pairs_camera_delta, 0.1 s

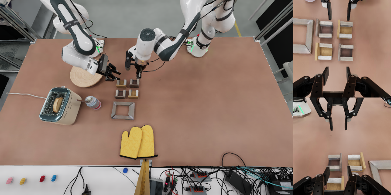R -207 -158 858, 73 25 64, -2 94 -35, 45. L -64 -163 837, -21 33 92, 1 -94 34, 44. Camera 931, -1 -35 -94

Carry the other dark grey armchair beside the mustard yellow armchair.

R: position x=+0 y=+0 z=+0 rotation rx=+0.1 ry=+0.1 rz=+0.0 grip=-1 | L: position x=-2 y=+2 z=-1 rotation rx=-0.2 ry=-0.2 rz=+0.0 grip=+1
